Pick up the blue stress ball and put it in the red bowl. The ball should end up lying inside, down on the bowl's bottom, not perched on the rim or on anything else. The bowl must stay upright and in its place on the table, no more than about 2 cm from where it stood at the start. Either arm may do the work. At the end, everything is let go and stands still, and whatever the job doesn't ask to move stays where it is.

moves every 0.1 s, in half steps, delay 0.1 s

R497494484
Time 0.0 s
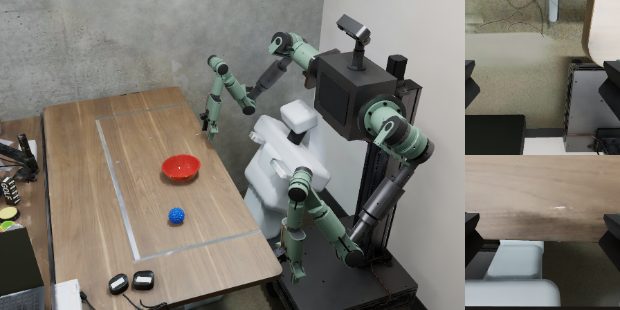C535 R466810731478597491465501594077e515790769 L541807521499600502465497594077e589783519

R494488464497498501500 L501500496
R489478432496494505500 L501500496
R488472406496490505500
R486466386493486506500e455480432
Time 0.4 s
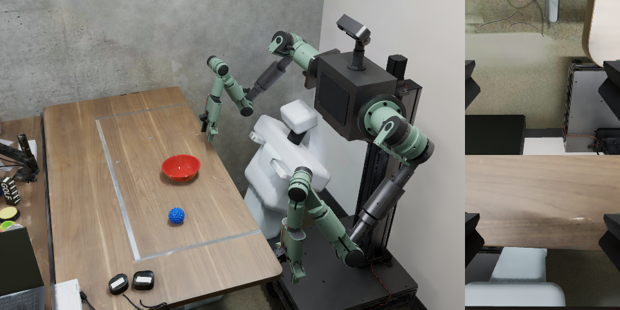C535 R465807722477597490462500592077e511789763 L541807521499600502465497594077e589783519

R483464377493484508500e457476431
R485466373493480508500
R486468369493480508500
R486470369492480510500
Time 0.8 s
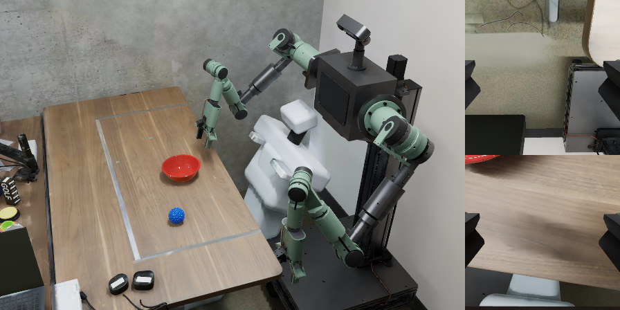C535 R462801698474595484451501587077e504785749 L541807521499600502465497594077e589783519

R486472369490478511500
R489474368490476509500
R489476368492478510500
R487480367492478510500
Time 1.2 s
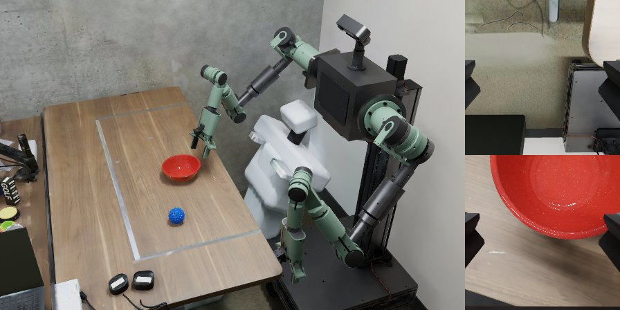C535 R459797672470592474438502578077e502781735 L541807521499600502465497594077e589783519

R488482370492478510500
R488484370492480510500
R487488367493480508500
R484494369493482508500
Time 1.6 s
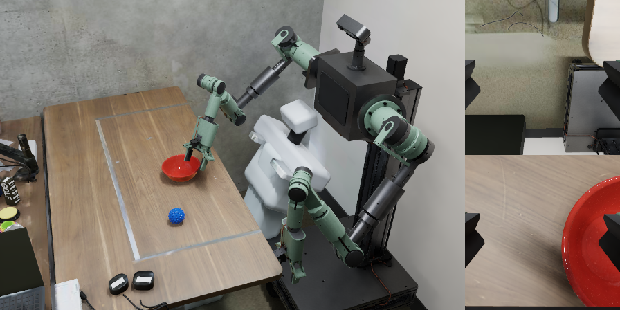C535 R456795645469588465427501568077e501777722 L541807521499600502465497594077e589783519

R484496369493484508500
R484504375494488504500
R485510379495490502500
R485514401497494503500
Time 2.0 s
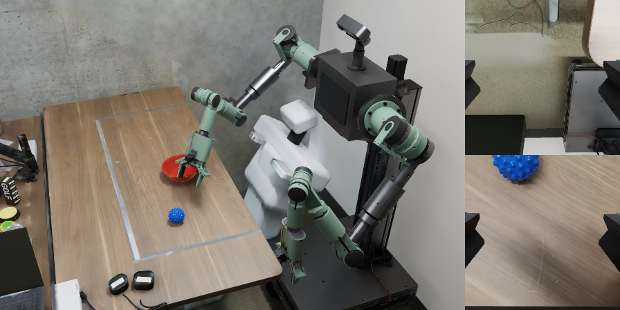C535 R452796620469586459420500560077e502771711 L541807521499600502465497594077e589783519

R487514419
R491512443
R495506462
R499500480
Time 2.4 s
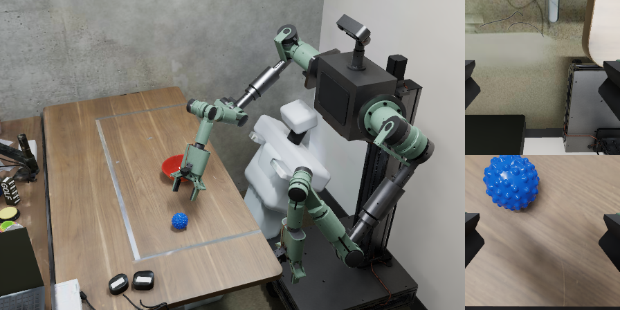C535 R449800606469585458420500559077e503767703 L541807521499600502465497594077e589783519

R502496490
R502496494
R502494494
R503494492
